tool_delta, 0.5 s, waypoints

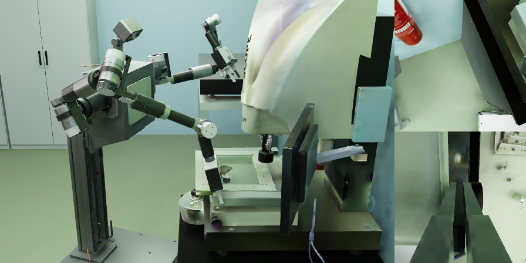R 85 794 1457, 25 97 0, 2 0 -100, 0. L 192 525 2215, 53 82 -21, -35 -1 -94, 82. Camera 857, 0 34 94, 100 0 0

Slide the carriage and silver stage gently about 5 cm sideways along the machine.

R502496487501500500500 L500500500
